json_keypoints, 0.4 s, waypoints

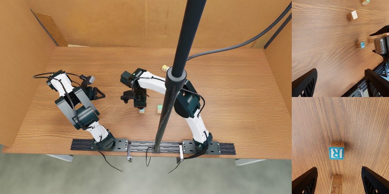R 229 84 90, -3 -2 -100, 100 3 -4, 60. L 227 310 163, 25 -62 -74, -20 -78 59, 66. Camera -196 30 930, 49 3 -87, 3 -100 -1
{"right": {"points": [232.8, 87.3, 210.0, 188.9, 83.2, 91.5, 268.4, 85.8, 88.7]}, "left": {"points": [197.8, 384.8, 252.1, 218.9, 276.6, 188.1, 235.8, 344.1, 137.4]}}

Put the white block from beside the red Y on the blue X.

{"right": {"points": [356.7, 66.2, 211.7, 301.7, 95.7, 100.8, 384.1, 116.7, 98.1]}, "left": {"points": [197.7, 384.7, 252.2, 218.9, 276.6, 188.0, 235.8, 344.1, 137.5]}}
